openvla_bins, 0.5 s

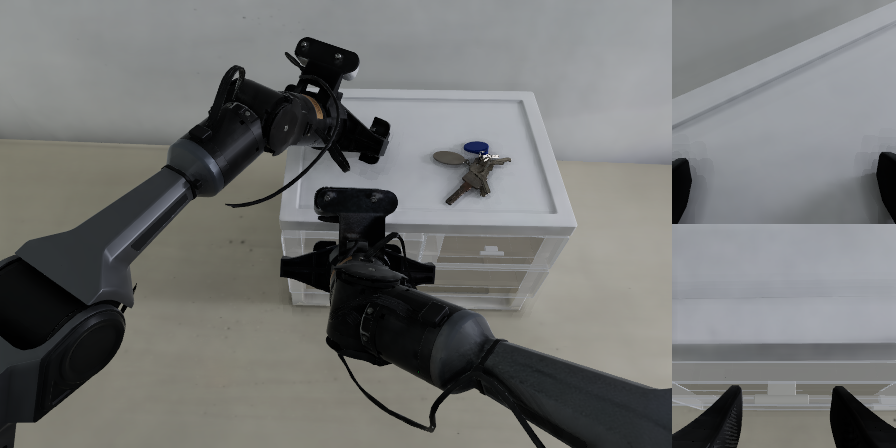R 22 40 634, -1 -13 99, 100 6 1, 45. L 16 -135 704, 41 -14 90, 85 41 -32, 99. Camera 716, 0 -61 -79

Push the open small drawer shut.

129 123 132 128 128 128 118 128 128 128 128 128 128 255
